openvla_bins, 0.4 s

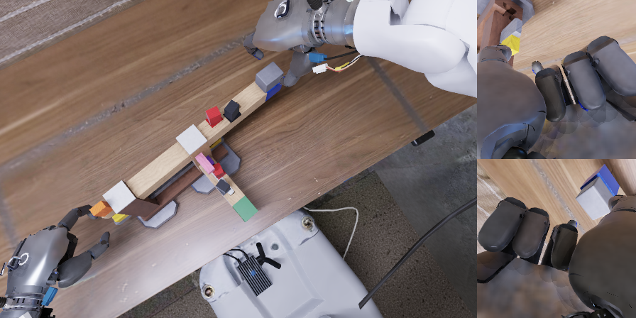R 65 -167 549, 0 21 98, 61 77 -17, 51, tips -27 -133 239, -24 -190 239, -4 -138 138, 19 -142 130, 32 -145 124. L -277 135 607, 37 -12 92, -57 -81 13, 34, tips -49 145 229, -47 186 230, -18 138 131, 4 142 127, 22 144 123. Camera 768, 0 -21 -98

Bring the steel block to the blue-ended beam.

127 122 100 129 128 128 145 128 128 128 128 128 128 128 128 128 128 128 128 128 128 128 128 128 128 128 128 128 97 128 128 128 128 128 128 128 128 128 128 128 128 128 128 128
